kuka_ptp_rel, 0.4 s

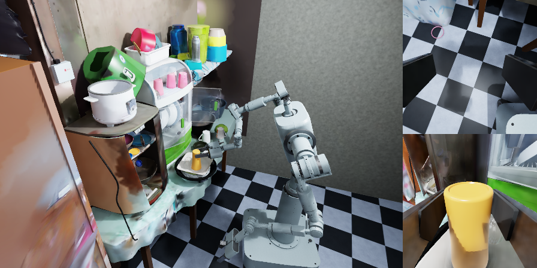R joints -11 75 0 -103 -27 73 88, 676 -51 221, 95 27 -13, 28 -96 1, 58. L joints -87 -88 103 -100 15 45 -18, 460 406 -212, 51 1 -86, -1 -100 -2, 88. Base. Camera 461 1327 1238, 11 -85 -52, -99 -13 0

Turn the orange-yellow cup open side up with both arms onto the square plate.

R: PTP_REL {A1 1.11, A2 0.49, A3 0.68, A4 -3.05, A5 1.86, A6 2.93, A7 -2.19}
R: GRIP(53.5)
